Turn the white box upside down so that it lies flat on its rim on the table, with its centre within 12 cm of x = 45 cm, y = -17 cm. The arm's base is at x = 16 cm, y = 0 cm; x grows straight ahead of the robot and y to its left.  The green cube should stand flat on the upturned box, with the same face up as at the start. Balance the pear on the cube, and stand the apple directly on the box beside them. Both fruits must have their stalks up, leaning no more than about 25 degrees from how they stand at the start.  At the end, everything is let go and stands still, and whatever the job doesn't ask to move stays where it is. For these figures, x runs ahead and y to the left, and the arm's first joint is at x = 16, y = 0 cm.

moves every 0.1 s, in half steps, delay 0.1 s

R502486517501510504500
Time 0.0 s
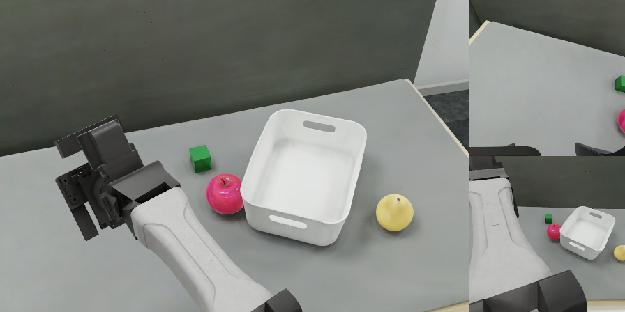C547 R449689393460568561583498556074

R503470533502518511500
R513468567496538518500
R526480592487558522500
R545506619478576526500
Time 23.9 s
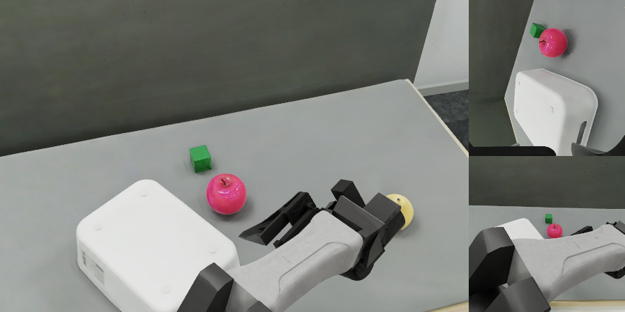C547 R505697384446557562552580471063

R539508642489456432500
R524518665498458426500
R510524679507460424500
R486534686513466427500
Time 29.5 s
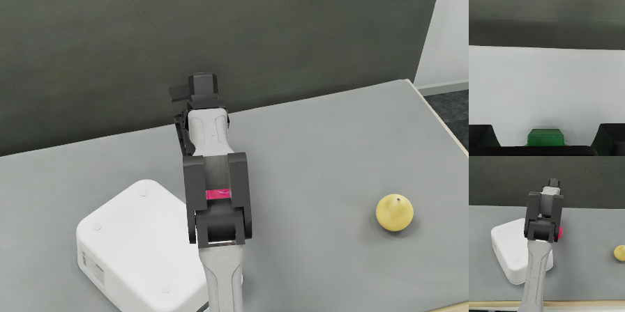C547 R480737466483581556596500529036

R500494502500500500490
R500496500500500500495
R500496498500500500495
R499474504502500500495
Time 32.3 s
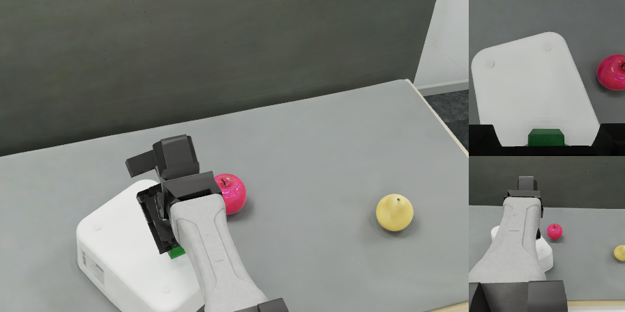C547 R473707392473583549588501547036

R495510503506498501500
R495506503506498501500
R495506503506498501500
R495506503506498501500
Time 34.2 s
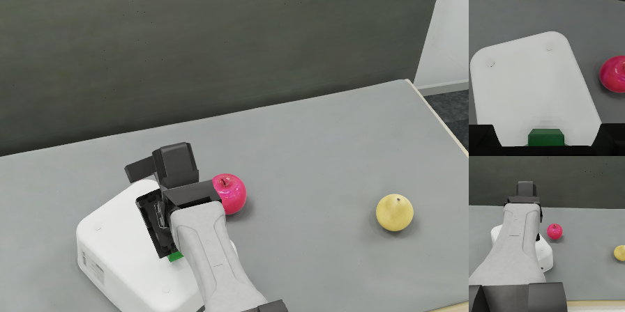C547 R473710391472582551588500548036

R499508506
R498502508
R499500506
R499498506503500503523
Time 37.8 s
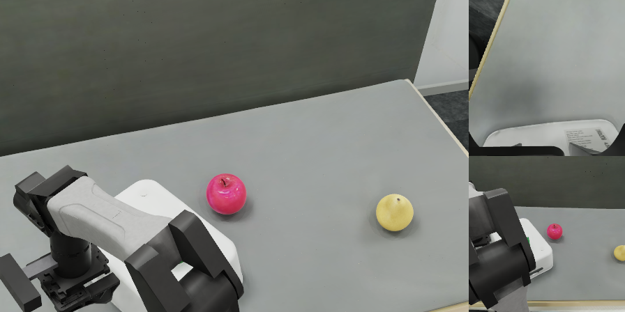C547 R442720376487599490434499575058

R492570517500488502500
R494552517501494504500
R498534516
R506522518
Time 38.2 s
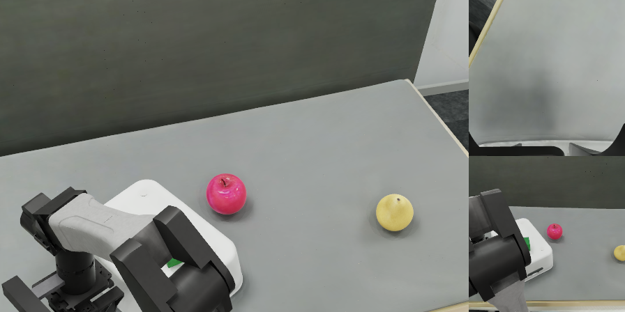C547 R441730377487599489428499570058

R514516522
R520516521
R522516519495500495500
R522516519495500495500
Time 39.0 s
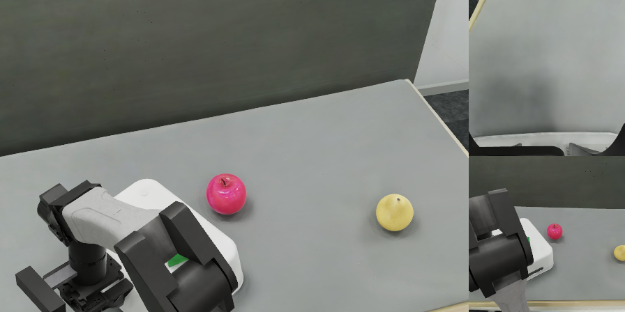C547 R444731382484598489428496570058

R523512516497500493500
R518512510497498493500
R515512507495500493500
R515512507495500493500
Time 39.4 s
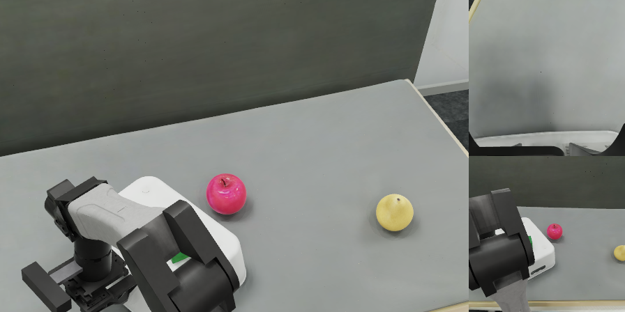C547 R445731383484598489429496570058

R515512507495500493500
R515512507495500493500
R513510505497500493500
R513510505497500493500
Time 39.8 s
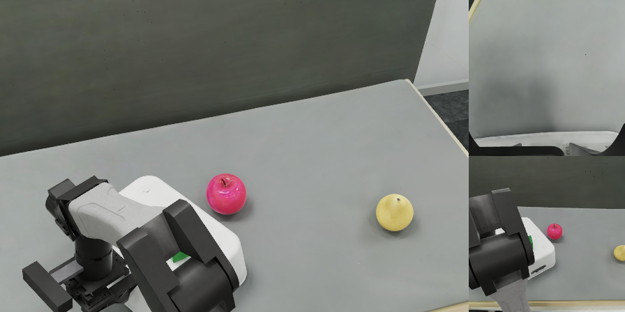C547 R445731383484598489428496569058

R512510503497502493500
R512510503497502493500
R510510500497502493500
R511510498
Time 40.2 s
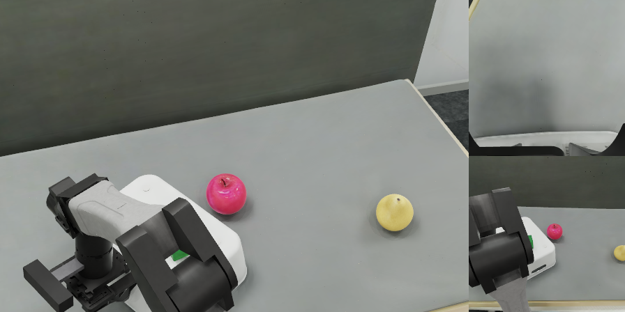C547 R446731384485598488428497569058

R511510498
R511510498
R511510498
R502496498500502498500
R494482499504502499500
R483452494507502504500
R470422489511502507500
R465382482512502511500
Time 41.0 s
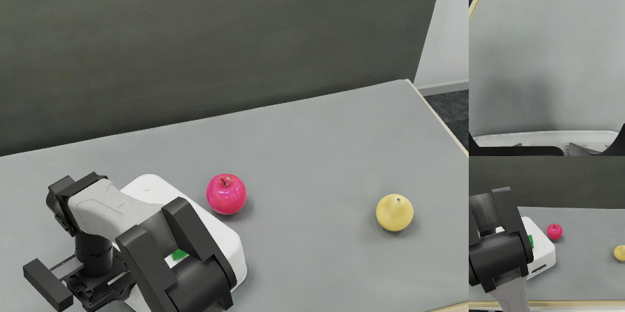C547 R446730385485598489428497569058

R463354473513504515500
R479324466514506518515
R498304465516508520515
R525316481512522519508
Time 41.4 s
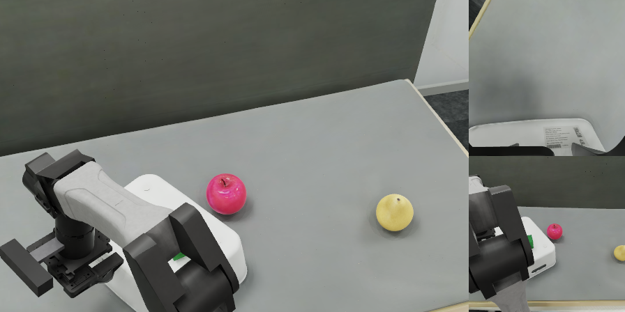C547 R439713386480598496427488568070

R546340496506532518500
R571404533493552515500
R587454567480570514500
R603488589476584517500
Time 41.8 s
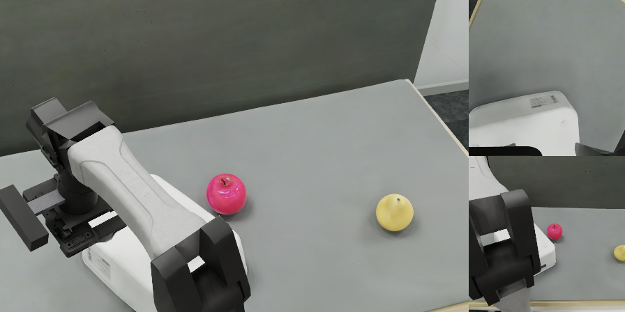C547 R445690393471595507441476577073

R603502597474588523500
R615494590479588530500
R622480585488590536500
R633474575492588537500
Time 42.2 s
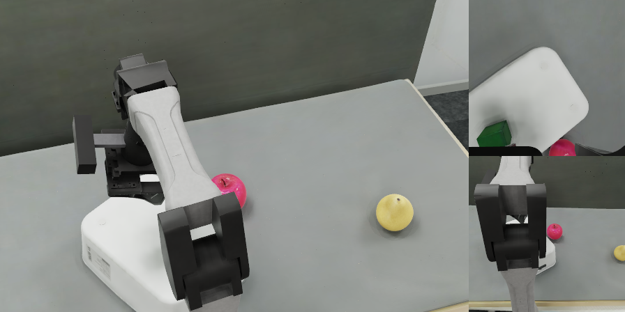C547 R468693414469594513486482597073

R638478569493588537500
R634496559496580536500
R629510548496576536500
R589556535493558531500
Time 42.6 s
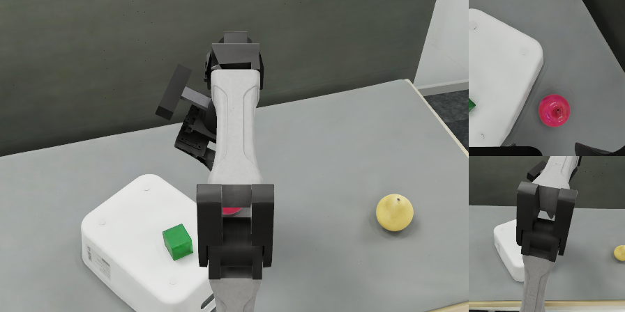C547 R498694427467591525535487593073

R553592537494542527500
R508628527496524519500
R476650523496510516500
R460630524504506511500
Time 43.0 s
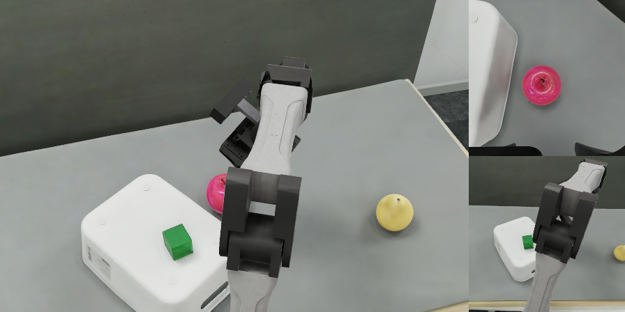C547 R512712427465591524556500583073

R455598535510504509500
R453548545517502506500
R454514549519502506500
R461496538517502506500
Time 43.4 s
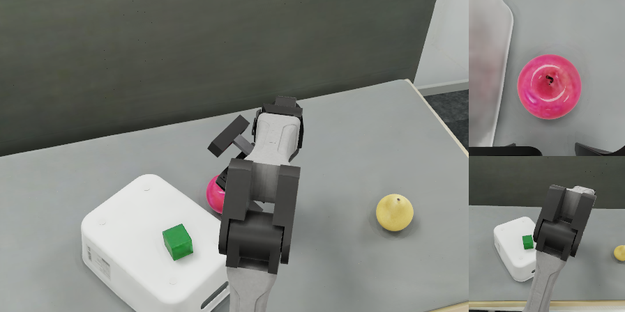C547 R509730426464591520557505582073

R466494525513504507500
R468496513506502508500
R470492507505502507500
R470490507505502507500
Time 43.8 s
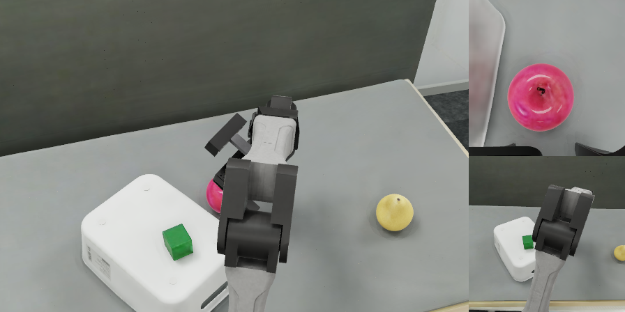C547 R508732430464590525557500582073

R470490507505502507500
R470490507505502507500
R472490506505500507500
R481488502503500505500
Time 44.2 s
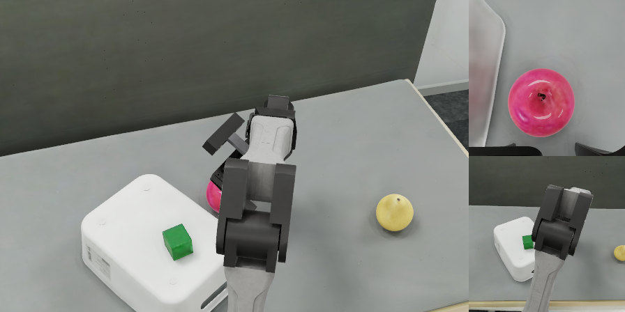C547 R507732431464590526558500582073

R491488502
R500486502
R502488500
R502488500
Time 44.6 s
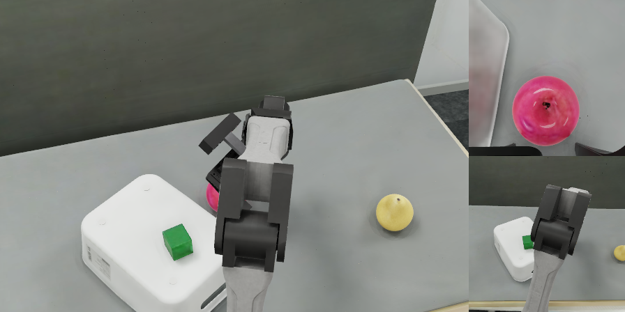C547 R504732431461589526558502582073

R502488500
R502488500
R502488500
R502490500
R502494500
hold
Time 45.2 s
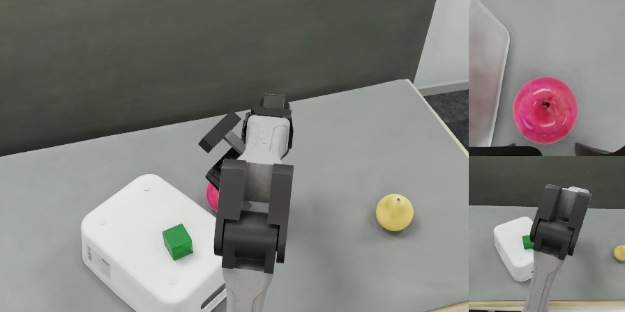C547 R504731431462588527558500582073

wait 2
R498504502
R493506505
R483510511
R474514517
R470518522
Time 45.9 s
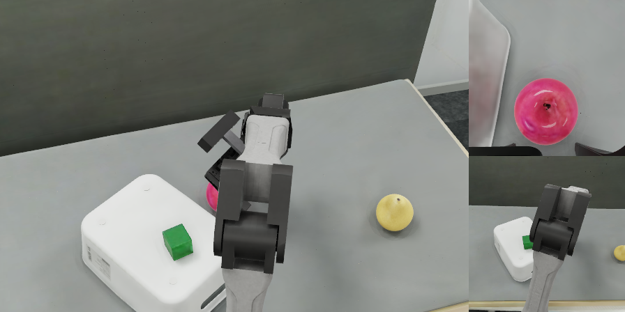C547 R503730432461588527557500582073

R471522526
R479526528
R483528529
R489530528
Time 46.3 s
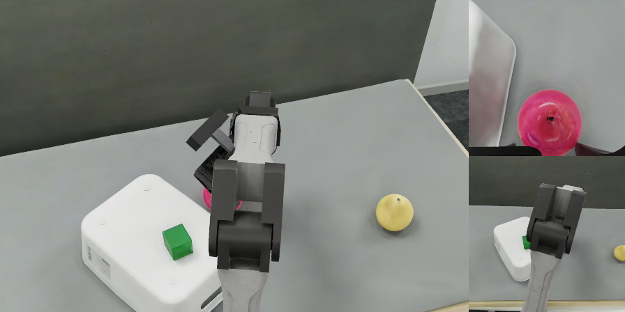C547 R498730433460588527556500583073

R492534525
R497532520
R500530516
R503528515
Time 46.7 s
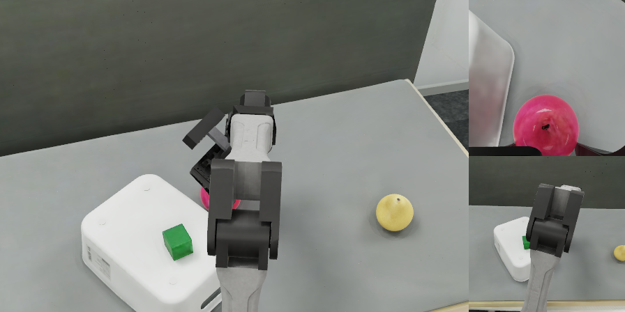C547 R497731434460587528557500582073

R503528515
R503528515497502497495
R502526511497502497495
R503516505498502498490
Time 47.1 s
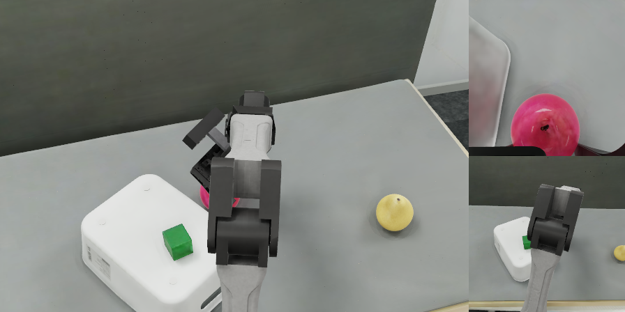C547 R497732436461588527557500582070

R502514502498502500490
R500512500498500500490
R502512500498500500491
R502512498498500500495
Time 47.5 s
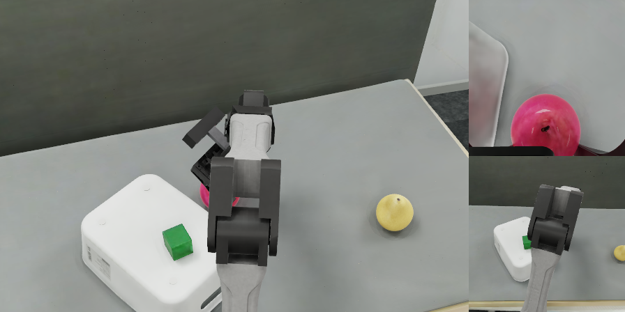C547 R496733436461588528558500582065

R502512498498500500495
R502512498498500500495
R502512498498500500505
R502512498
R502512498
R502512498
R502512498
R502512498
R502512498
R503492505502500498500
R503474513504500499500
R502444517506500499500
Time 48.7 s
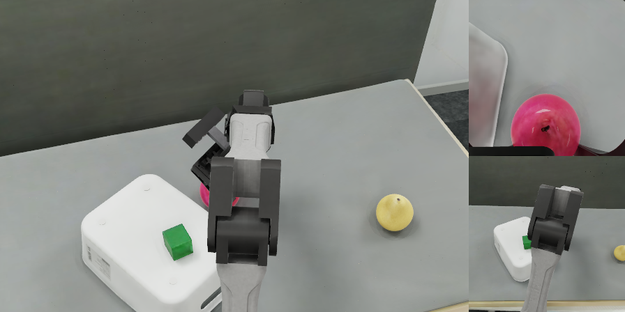C547 R496732437461588528558500582065

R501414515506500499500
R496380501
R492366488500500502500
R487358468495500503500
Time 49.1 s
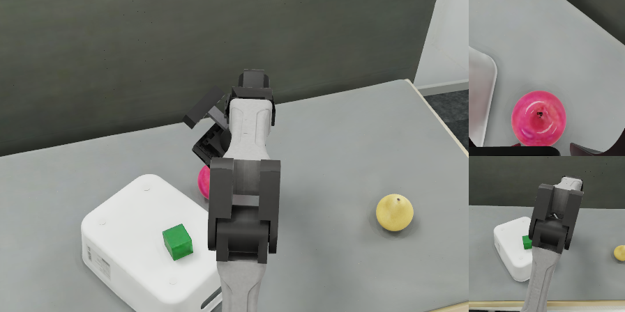C547 R497721444463586536558491581060

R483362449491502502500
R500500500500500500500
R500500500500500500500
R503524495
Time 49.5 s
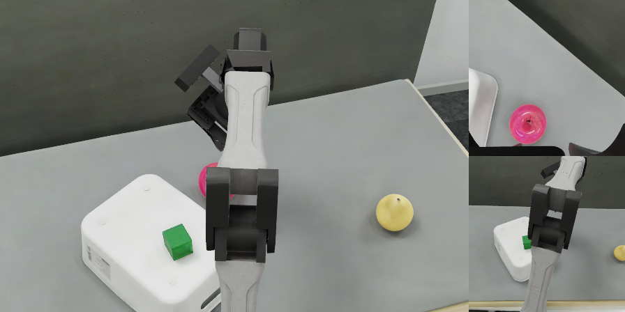C547 R496704448463583542558485580058

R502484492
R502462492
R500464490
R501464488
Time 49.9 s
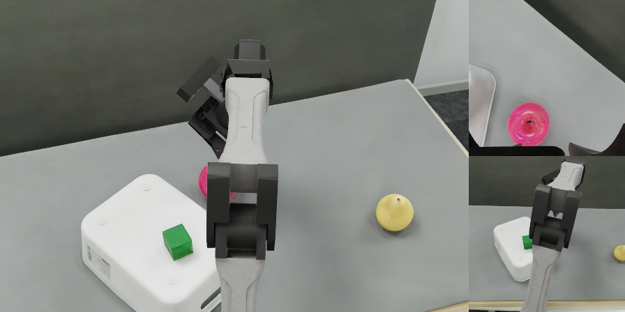C547 R496709448464585540558487580058

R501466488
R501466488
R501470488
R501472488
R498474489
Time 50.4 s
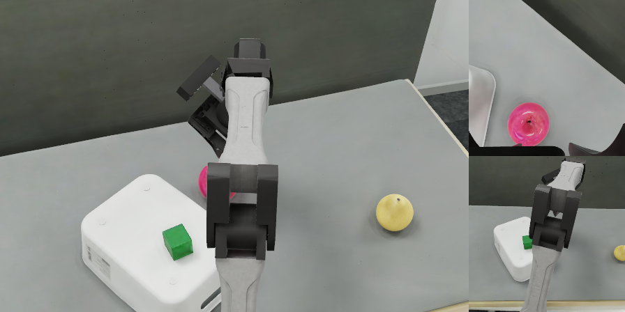C547 R496708448464584540558487580058

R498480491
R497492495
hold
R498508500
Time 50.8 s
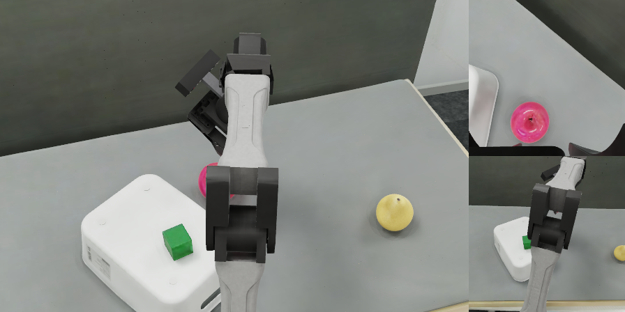C547 R496704447464583542558485580058

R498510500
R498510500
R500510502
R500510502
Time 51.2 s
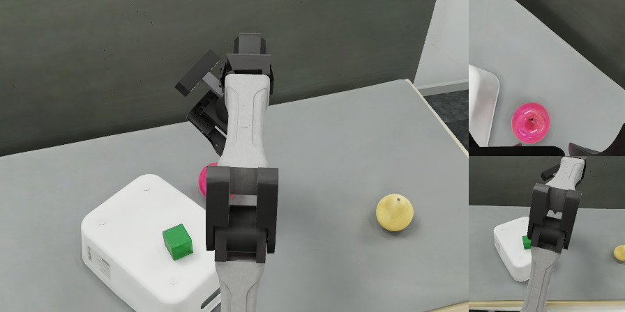C547 R496704447463583542558485580058

R500508502
R500508502
R500508500
R502508500
R500508500
R500508500
R500508500
R502508500
R500508500
R500508500
R500508500
R500508500
R500508500
R500506500
R502506500
R507500487498504502515
R514492474498510502515
R522512458491518502508
R532514452491526502500
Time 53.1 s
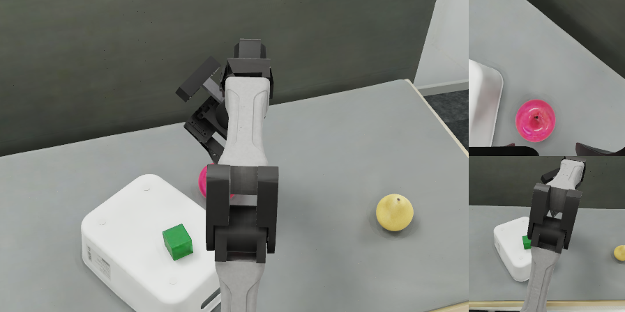C547 R496707445463585538558489581076

R533532462495528503500
R529552480500528500500
R517566506504520499500
R504570526507514495500
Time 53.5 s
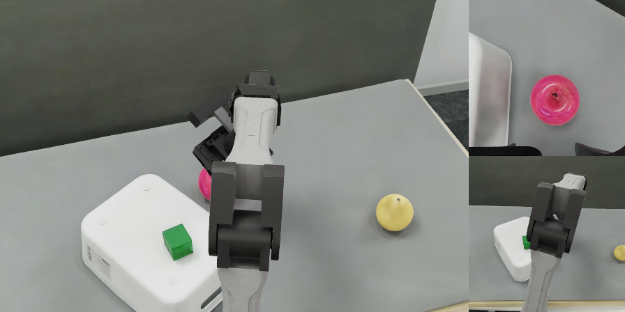C547 R499720434464589528566503575073

R500536543513510495500
R500520547513508495500
R502514537511506496500
R500508527507506495500
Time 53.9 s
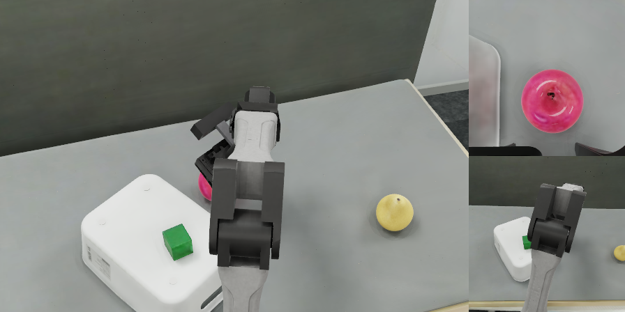C547 R499730435465589530570504572073

R499504520507504495500
R500502516505504495500
R501502515503504495500
R501502513503504497500
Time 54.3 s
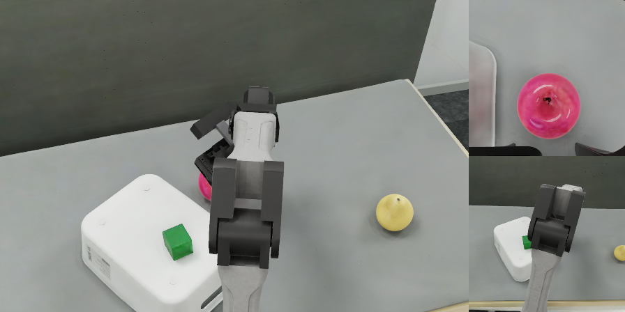C547 R499730436465588531570503571073

R501502513503504497500
R501500513
R502498511
R502498509
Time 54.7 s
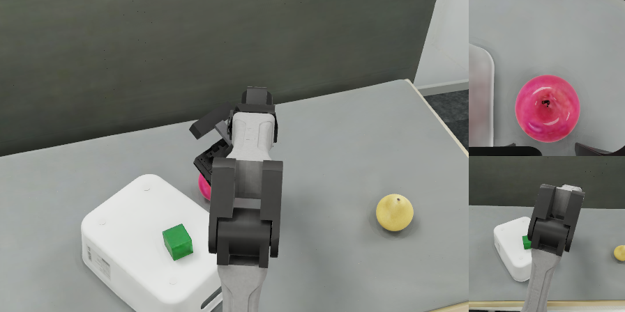C547 R499731437466589532571502571073

R501496506
R501496504
R501494504
R499494504
R499494504
R499494504
R500496502
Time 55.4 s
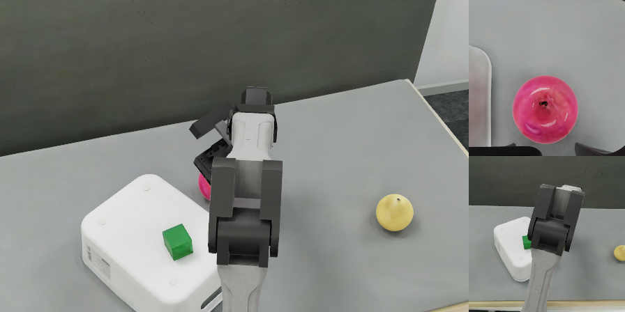C547 R499731437467589532571501570073

R500496502
hold
hold
hold
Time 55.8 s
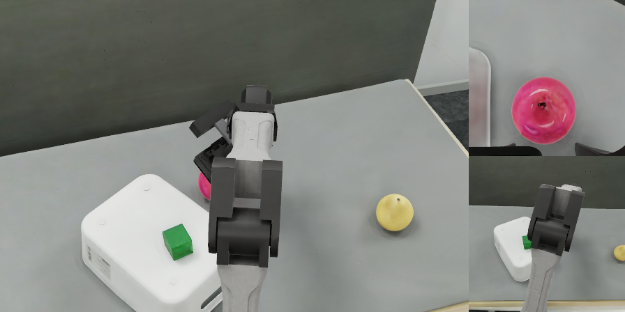C547 R499730438467588533571501570073

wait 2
R496504501
R493506505
R485510513
R480512518
R477514521
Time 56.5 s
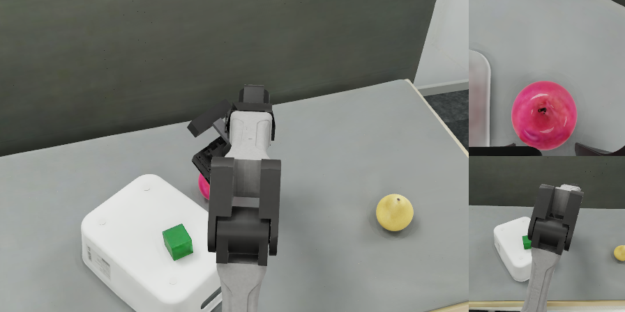C547 R497731439466588533571501571073

R477514521
R483512521
R485510519
R490506518
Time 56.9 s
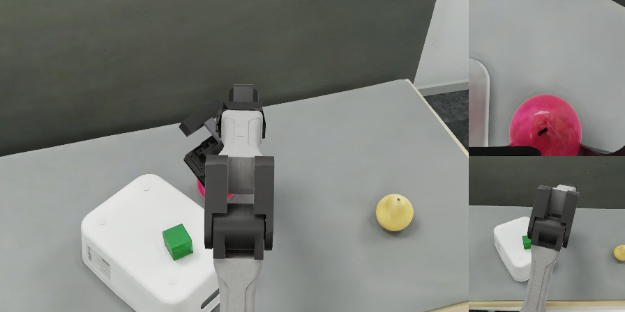C547 R494734442466589531570502571073

R493506515
R495504511
R498504508
R499502506
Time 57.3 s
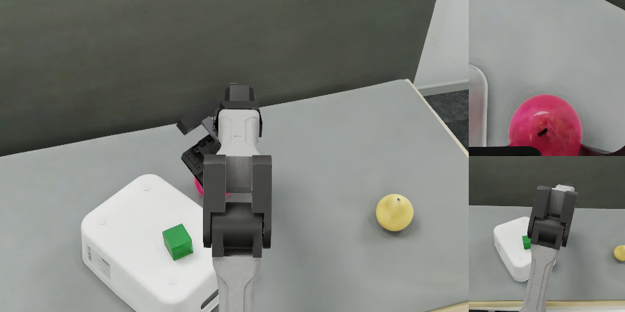C547 R493734443466589532571501571073

R499502506
R499502506502500498495
R499502506502500498495
R499502506502500500490
R501502504502500500490
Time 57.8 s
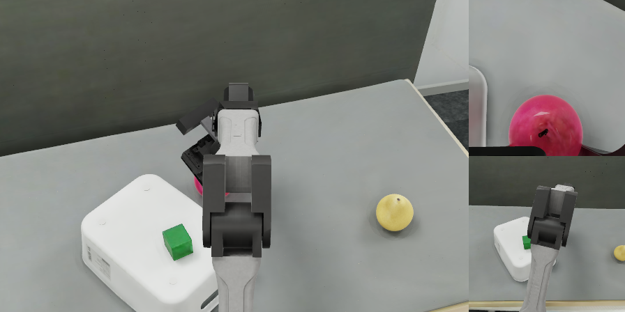C547 R492734444467589532571501571070

R502502502502500500490
R502502500500500500490
R500502498500500500495
R501502496498500500495
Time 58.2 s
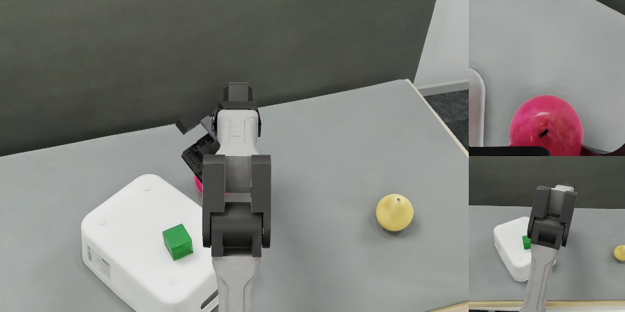C547 R492734444467588533571500571068

R501502496498500500495
R501502496498500500505
R501502496
R501502496
R501502496
R501502496
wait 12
R501482506504500501500
R499462512506500499500
R495430513508500500500
R488402516508502500500
